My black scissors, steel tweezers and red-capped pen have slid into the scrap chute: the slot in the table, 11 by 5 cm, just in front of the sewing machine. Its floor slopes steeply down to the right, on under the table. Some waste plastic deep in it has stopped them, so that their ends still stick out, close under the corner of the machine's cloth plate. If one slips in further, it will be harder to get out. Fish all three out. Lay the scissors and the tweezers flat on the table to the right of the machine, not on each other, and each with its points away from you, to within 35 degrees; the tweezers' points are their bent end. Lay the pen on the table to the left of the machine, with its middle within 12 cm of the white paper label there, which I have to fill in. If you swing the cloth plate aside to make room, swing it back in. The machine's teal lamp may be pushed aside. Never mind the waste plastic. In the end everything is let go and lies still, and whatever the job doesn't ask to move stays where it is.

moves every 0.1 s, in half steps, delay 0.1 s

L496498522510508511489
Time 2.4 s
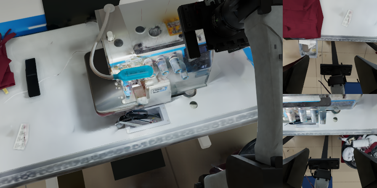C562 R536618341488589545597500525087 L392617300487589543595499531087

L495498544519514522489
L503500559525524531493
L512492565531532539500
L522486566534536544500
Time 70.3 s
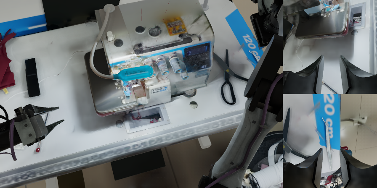C562 R598672390510589544595478522033 L449655320581525554540544420030

hold
hold
hold
hold
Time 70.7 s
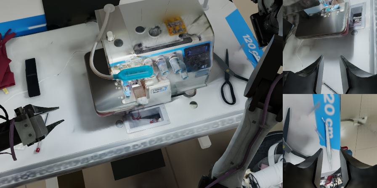C562 R598672390510589544595478522033 L449655320581525554540544420030

done
